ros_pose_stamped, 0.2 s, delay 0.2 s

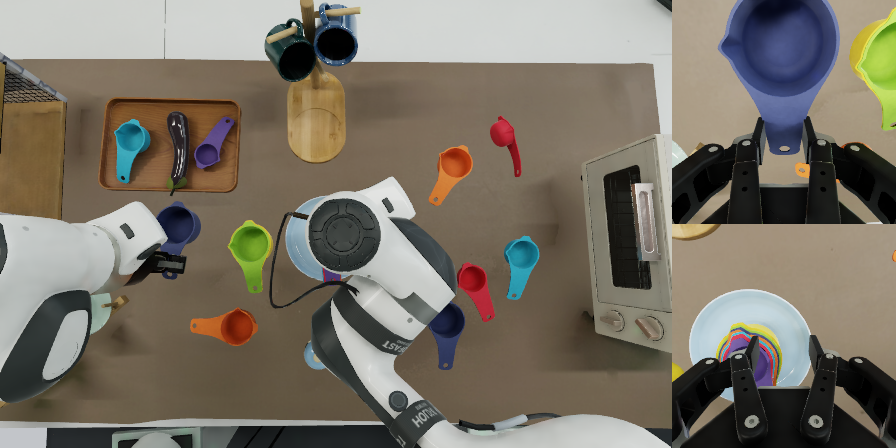R 537 -42 101, 15 -8 -98, -24 -97 4, 54. L 466 300 126, 0 -1 -100, -13 -99 1, 34. Camera 461 -5 753, 11 0 -99, 0 -100 0
right_pose: {position: {x: 0.5367, y: -0.0418, z: 0.1008}, orientation: {x: 0.989, y: -0.121, z: 0.082, w: 0.029}}
right_gripper: {position: 0.0535}
left_pose: {position: {x: 0.4655, y: 0.3002, z: 0.1265}, orientation: {x: 0.998, y: -0.066, z: 0.001, w: 0.005}}
left_gripper: {position: 0.0339}

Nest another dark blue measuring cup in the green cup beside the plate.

right_pose: {position: {x: 0.5568, y: -0.1152, z: 0.0987}, orientation: {x: 0.984, y: -0.162, z: 0.075, w: 0.013}}
right_gripper: {position: 0.0532}
left_pose: {position: {x: 0.4532, y: 0.2472, z: 0.1366}, orientation: {x: 1.000, y: -0.019, z: -0.009, w: 0.002}}
left_gripper: {position: 0.0003}
